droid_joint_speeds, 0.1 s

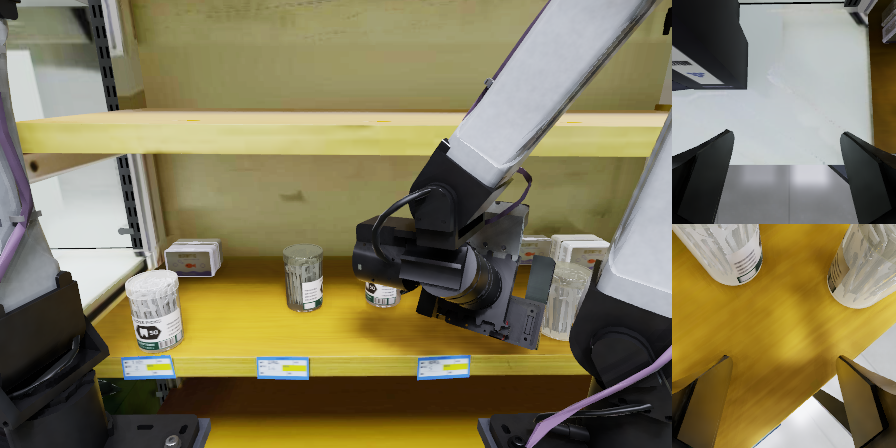R joints 53 81 23 -37 59 93, 190 -188 24, 66 -55 -52, -62 -78 3, 86. L joints 76 88 81 -64 53 66, 189 505 230, 83 0 -56, 0 -100 0, 87. Camera -247 5 298, 95 0 -30, 0 -100 -1

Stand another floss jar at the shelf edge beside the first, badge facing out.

[-0.24, 0.01, -0.01, 0.03, -0.03, 0.01, 0.00, 0.00, 0.00, 0.00, 0.00, 0.00, 0.00, 0.00]
